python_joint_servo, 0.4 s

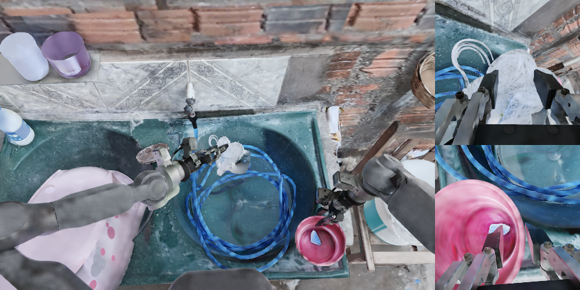R joints 103 22 -152 109 48 -18 -67, 311 -315 56, -16 36 -92, 97 -13 -22, 31. L joints 132 44 -83 -115 -146 -14 -5, 546 -20 152, 61 -70 -38, -29 -64 71, 43. Camera 56 -2 1124, 45 0 -89, -3 -100 -2
right.servo_j([1.805, 0.387, -2.653, 1.898, 0.845, -0.313, -1.176])
right.gripper.move(0.031)
left.servo_j([2.300, 0.760, -1.457, -2.011, -2.546, -0.239, -0.091])
left.gripper.move(0.043)

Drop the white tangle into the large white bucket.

right.servo_j([1.897, 0.404, -2.594, 1.845, 0.929, -0.295, -1.235])
right.gripper.move(0.071)
left.gripper.move(0.000)
